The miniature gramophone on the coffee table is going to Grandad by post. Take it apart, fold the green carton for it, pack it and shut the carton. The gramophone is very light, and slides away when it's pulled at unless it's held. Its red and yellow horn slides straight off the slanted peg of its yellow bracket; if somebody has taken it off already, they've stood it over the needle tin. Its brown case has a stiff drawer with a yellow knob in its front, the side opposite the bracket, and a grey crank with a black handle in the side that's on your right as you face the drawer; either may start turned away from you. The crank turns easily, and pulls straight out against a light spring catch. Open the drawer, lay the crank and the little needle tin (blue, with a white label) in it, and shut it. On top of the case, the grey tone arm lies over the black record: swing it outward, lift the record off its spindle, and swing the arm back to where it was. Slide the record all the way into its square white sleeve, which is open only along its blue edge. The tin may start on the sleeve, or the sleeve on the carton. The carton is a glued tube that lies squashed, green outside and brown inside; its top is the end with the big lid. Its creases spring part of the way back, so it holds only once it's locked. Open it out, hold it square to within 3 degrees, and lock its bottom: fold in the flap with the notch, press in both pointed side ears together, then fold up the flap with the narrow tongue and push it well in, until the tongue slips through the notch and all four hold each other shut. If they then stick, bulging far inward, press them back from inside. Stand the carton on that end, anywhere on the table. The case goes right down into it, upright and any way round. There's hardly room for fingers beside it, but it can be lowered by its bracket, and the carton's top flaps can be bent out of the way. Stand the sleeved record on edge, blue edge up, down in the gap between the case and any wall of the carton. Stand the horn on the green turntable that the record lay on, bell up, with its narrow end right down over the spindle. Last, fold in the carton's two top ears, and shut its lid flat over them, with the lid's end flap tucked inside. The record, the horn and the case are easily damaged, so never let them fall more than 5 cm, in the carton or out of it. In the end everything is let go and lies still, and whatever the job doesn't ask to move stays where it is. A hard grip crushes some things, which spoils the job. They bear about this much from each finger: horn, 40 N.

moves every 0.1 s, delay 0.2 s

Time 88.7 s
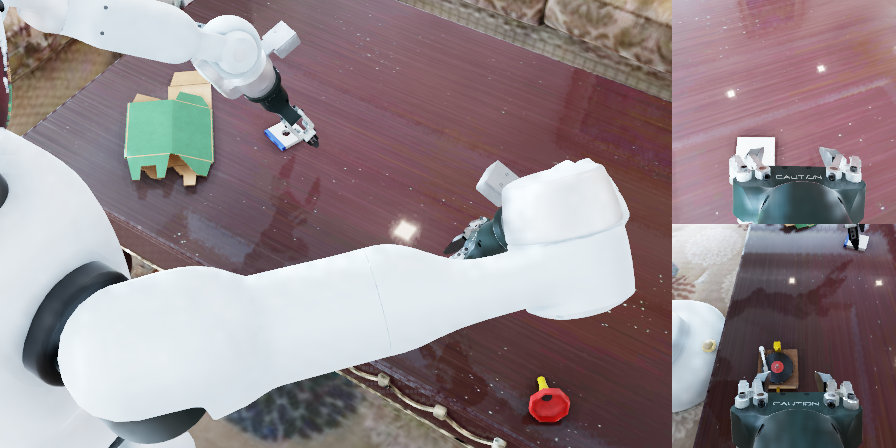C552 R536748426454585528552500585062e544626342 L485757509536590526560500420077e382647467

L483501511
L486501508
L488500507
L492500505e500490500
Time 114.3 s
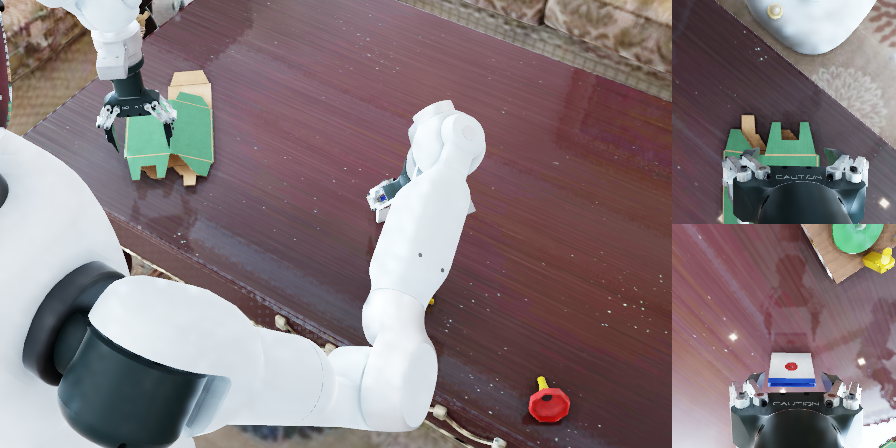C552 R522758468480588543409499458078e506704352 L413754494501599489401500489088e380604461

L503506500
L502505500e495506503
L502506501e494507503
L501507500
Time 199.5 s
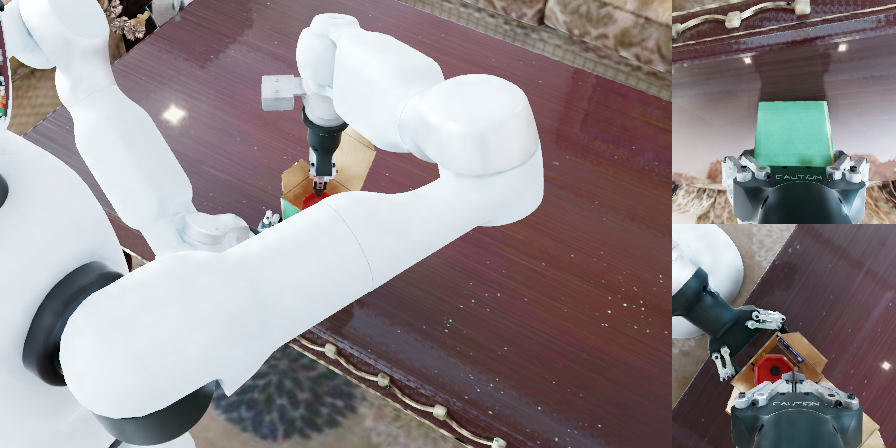C552 R491736453492599508501492600003e532630370 L493755449557558558428500570089e404657460

R498505499
R499505499
R499505500
R500506500
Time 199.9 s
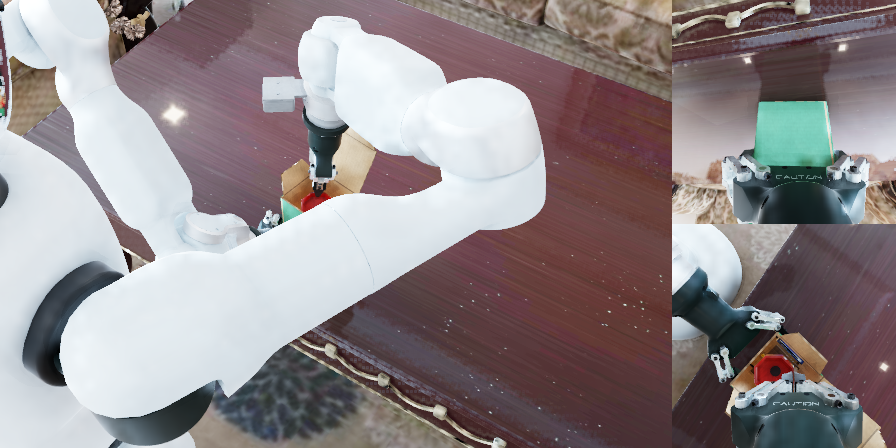C552 R491737453491599509500491600002e533631370 L493755449557558558428500570089e404657460

R500506500
R501507499
R501507499
R500505499
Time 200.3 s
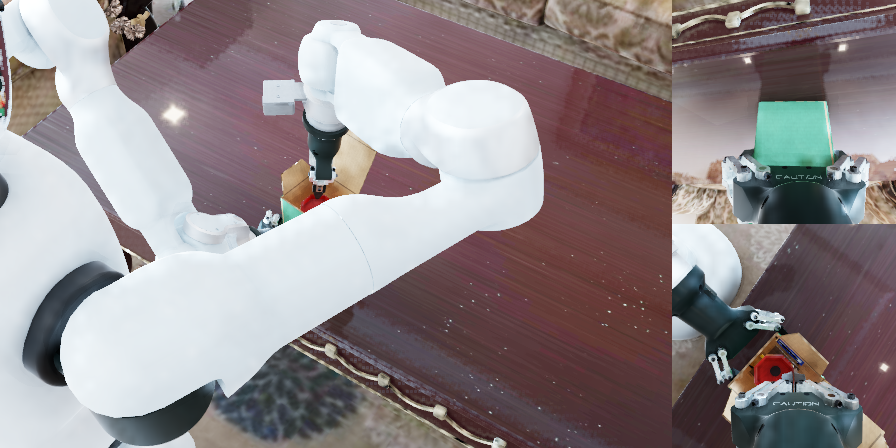C552 R491738453491599509500491600002e533631370 L493755449557558558428500570089e404657460

R500502499
hold
hold
R501497499498500498500
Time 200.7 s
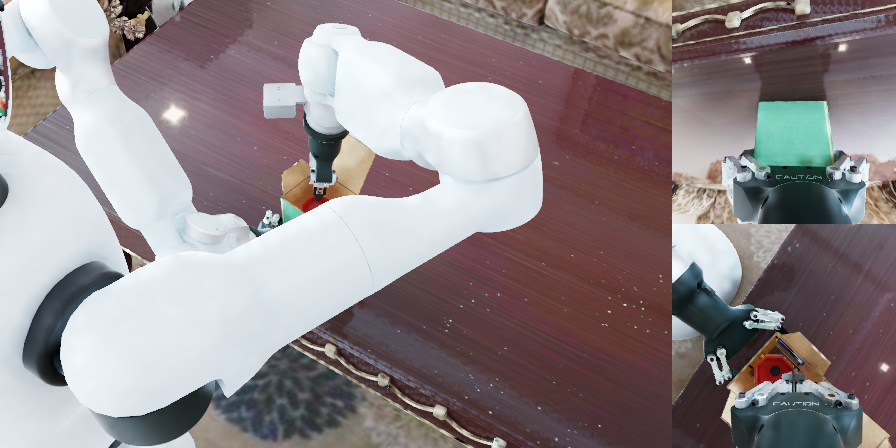C552 R491739453491599509500491600002e533632370 L493755449557558558428500570089e404657460

R502492497497500497500
R503488498497500496500
R504488498497500496500
R502495499
R502501501
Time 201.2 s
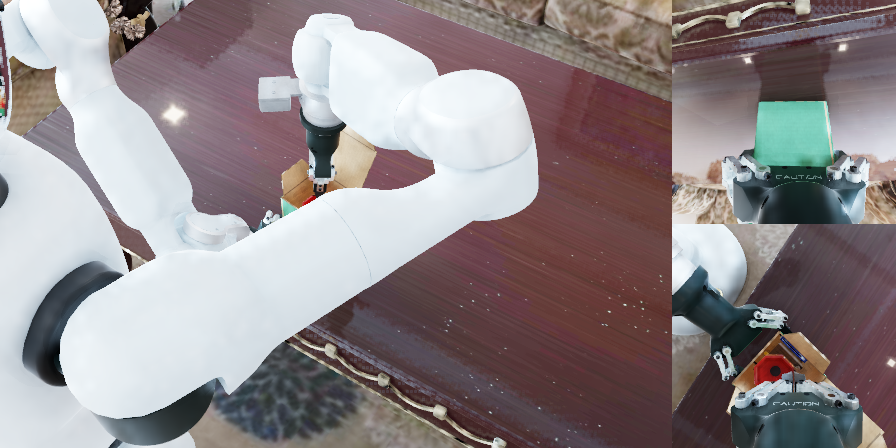C552 R491737451495600505500495600002e531630372 L493755448557558558429500570089e404657460

R501504500
R500504500
R500505499
R501505500
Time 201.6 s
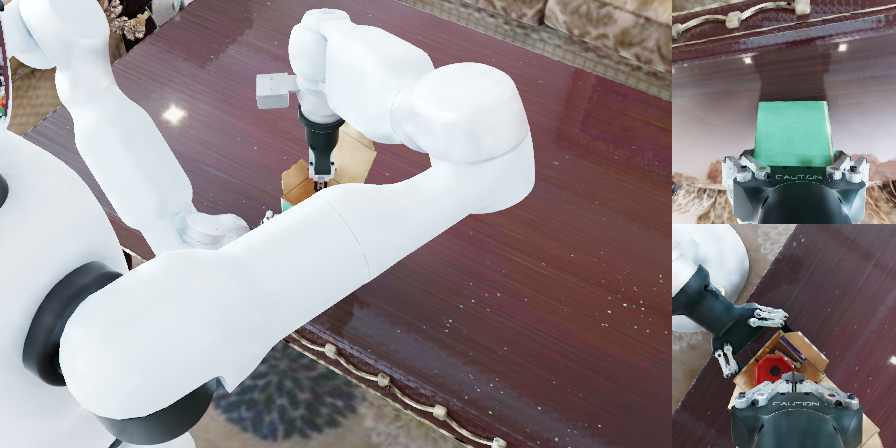C552 R492736452496600504500496600002e530629373 L493755448557558558429500570089e404657460

R501505500
R501505501
R500505500
R500505500
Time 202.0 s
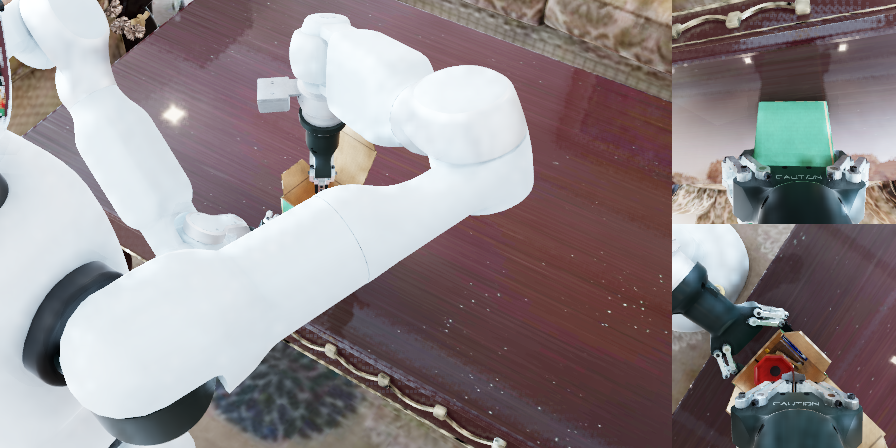C552 R492738452496600504500496600003e530630373 L493755448557558558429500570089e404657460

R500504500
R500502500
hold
hold
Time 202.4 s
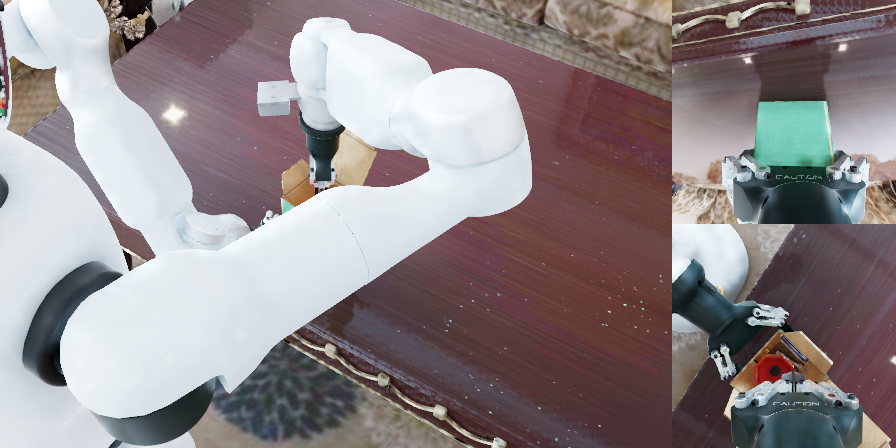C552 R492740452496600504500496600003e530631374 L493755448557558558429500570089e404657460

hold
R500500500500500500514
R500500500500500500508
R500500500500500500505
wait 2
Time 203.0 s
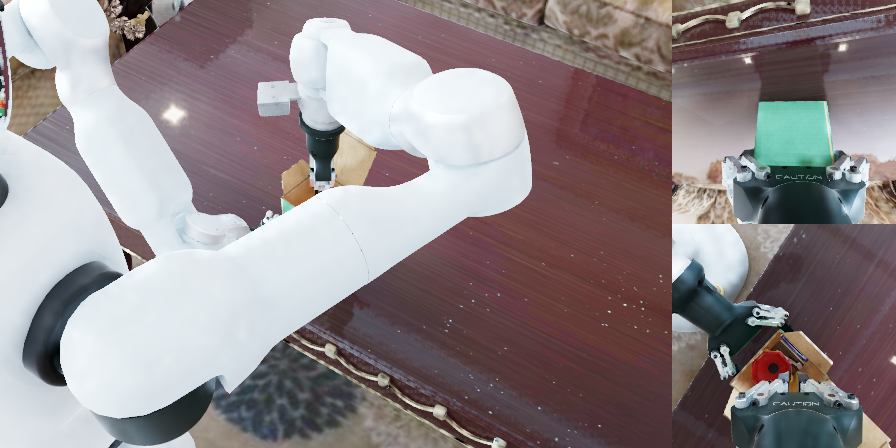C552 R492740452496600504500496600011e530631374 L493755448557558558429500570089e404657460

hold
R500491500
R501482500
R502463499
R502450498
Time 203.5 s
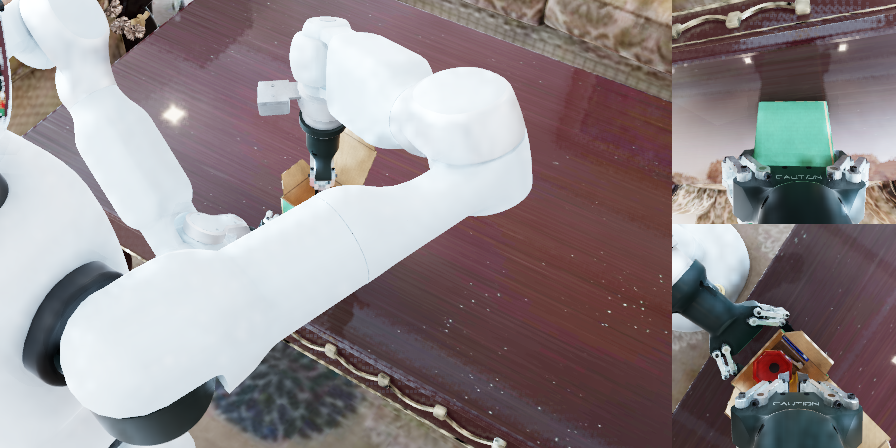C552 R492738451496600503500497600010e530629373 L493755448557558558429500570089e404657460

R502459498501506501495
R502477495501513503495
R504490489500516504495
R504493489501517503500
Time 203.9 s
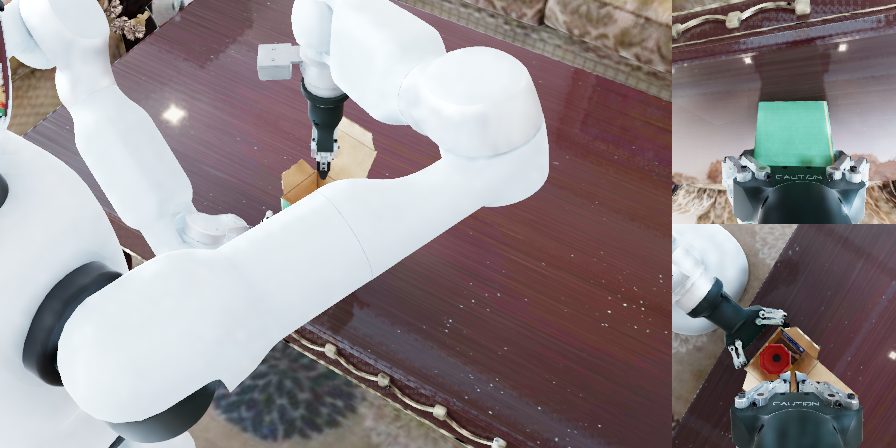C552 R494723450496600504507496600005e532622369 L493755448557558558429500570089e404657460

R503494490501517503500e508494484
R502495489500517504500e507493484
R506494490500518503500
R505495490500517503500
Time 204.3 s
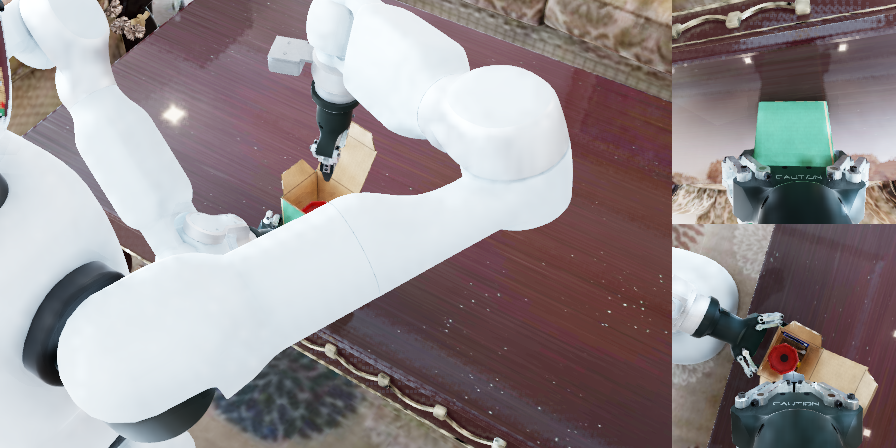C552 R495721446492599506532497595000e535621362 L493755448557558558429500570089e404657460

R506495490500515502500
R508495491500513500500e489460494
R506496491500511501500e491470495
R504497495500505500500
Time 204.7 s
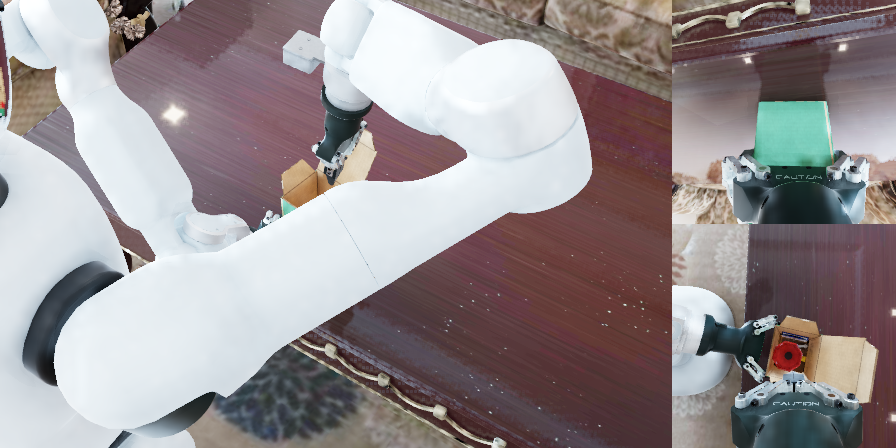C552 R496719443488599509555499583000e535610359 L493755448557558558429500570089e404657460

R504498495500505500500
R502497494500509502500e495485495
R503497492500511502500e493480494
R504497495500507500500
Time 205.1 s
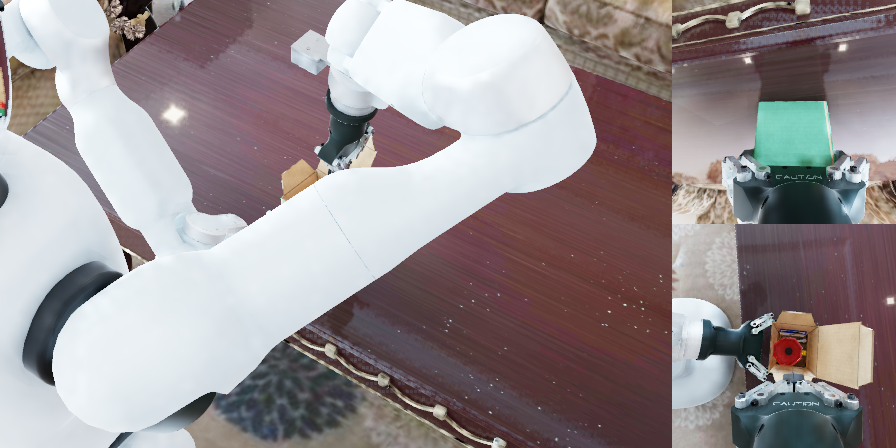C552 R498718441488599511565500576000e532603357 L493755448557558558429500570089e404657460

R501499496
Re497495500
Re497495500
hold
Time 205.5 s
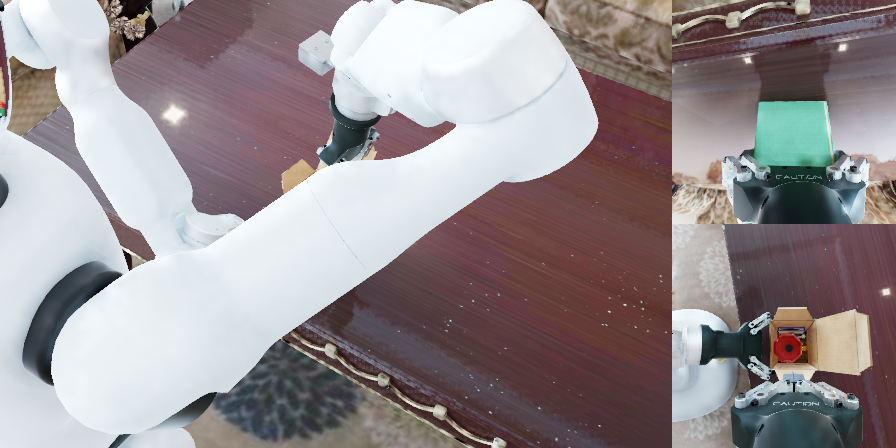C552 R499718439488599512571500571000e531598356 L493755448557558558429500570089e404657460

hold
hold
hold
hold
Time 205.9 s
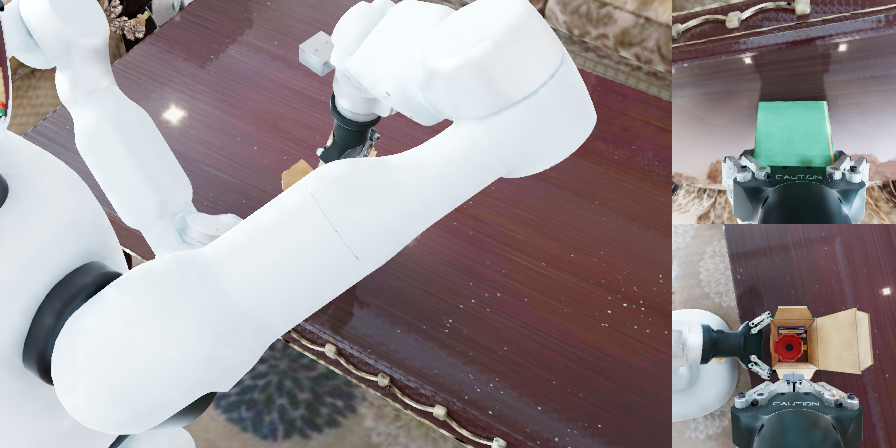C552 R499718439488599512571500571000e531598356 L493755448557558558429500570089e404657460

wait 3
R508510493
R517520486
R516521485
R498519499e490495516
R485519513e481493531
R483515519
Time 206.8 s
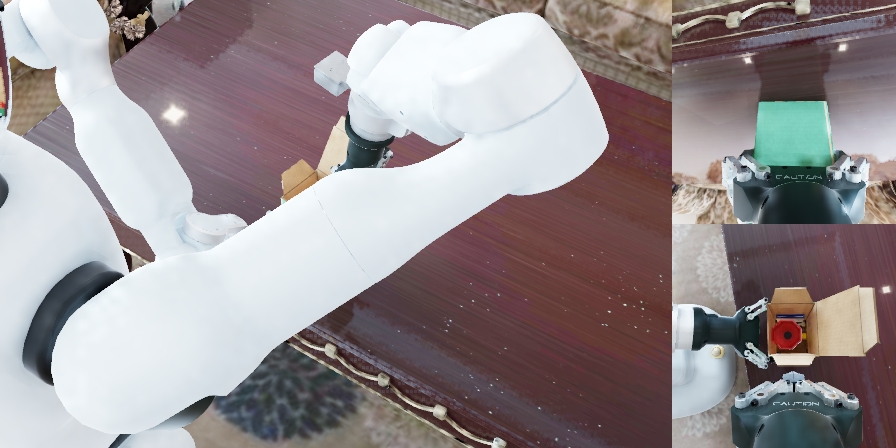C552 R502724435487598512571501570000e532599355 L493755448557558558429500570089e404657460

R482512521
R475492525
R472473528e470478522
R474474530e466476523
